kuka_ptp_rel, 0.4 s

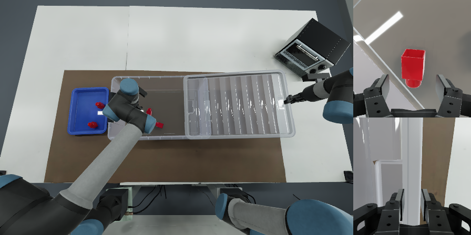R joints -209 -67 78 -103 -94 -31, 633 -623 241, 0 -7 -100, 3 -100 7, 20. L joints -208 -57 86 -109 -78 7, 644 276 81, -5 26 -97, -59 -79 -18, 55. Camera 434 7 863, 17 -2 -99, 0 -100 2

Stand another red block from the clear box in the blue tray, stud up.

R: GRIP(0.3)
L: PTP_REL {A1 0.30, A2 1.09, A3 1.88, A4 -3.04, A5 0.05, A6 0.30}
L: GRIP(55.2)
